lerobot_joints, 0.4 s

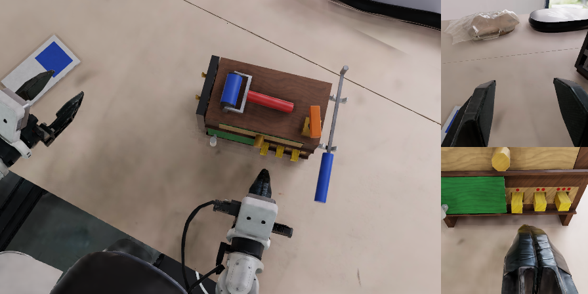R joints -5 -21 41 -29 18 21 -34, 271 -31 49, 93 25 -28, 26 -97 0, 0. L joints 35 37 36 -38 -50 15 -13, 225 277 140, 97 -10 -21, -11 -99 0, 50. Camera 146 -27 832, 17 10 -98, 50 -87 0
{"right_j1.pos": -4.7, "right_j2.pos": -20.5, "right_j3.pos": 40.9, "right_j4.pos": -28.5, "right_j5.pos": 18.1, "right_j6.pos": 20.7, "right_j7.pos": -34.1, "right_grip.pos": 0, "left_j1.pos": 34.9, "left_j2.pos": 37.5, "left_j3.pos": 35.9, "left_j4.pos": -38.4, "left_j5.pos": -50.1, "left_j6.pos": 14.8, "left_j7.pos": -13.1, "left_grip.pos": 61}

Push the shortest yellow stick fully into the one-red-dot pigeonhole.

{"right_j1.pos": -6.5, "right_j2.pos": -18.9, "right_j3.pos": 41.9, "right_j4.pos": -26.7, "right_j5.pos": 17.1, "right_j6.pos": 20.2, "right_j7.pos": -34.1, "right_grip.pos": 0, "left_j1.pos": 34.9, "left_j2.pos": 37.5, "left_j3.pos": 35.9, "left_j4.pos": -38.4, "left_j5.pos": -50.1, "left_j6.pos": 14.8, "left_j7.pos": -13.1, "left_grip.pos": 61}
